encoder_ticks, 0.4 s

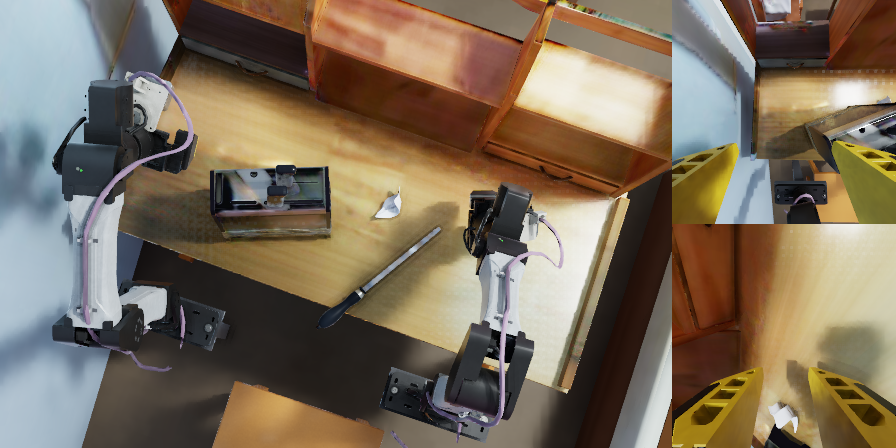R joints 2 95 52 -20 -9 75, 371 -240 60, 45 16 -88, -83 -27 -48, 44. L joints 13 76 99 -84 6 12, 271 323 326, 49 1 -87, 0 -100 -1, 94. Camera 12 -63 1507, 17 5 -98, 31 -95 0
2066,3125,2643,1819,1950,2903,44,2200,2914,3171,1095,2113,2186,94

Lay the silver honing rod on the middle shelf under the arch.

2162,3098,2670,1656,2021,2771,45,2200,2914,3171,1095,2113,2186,94
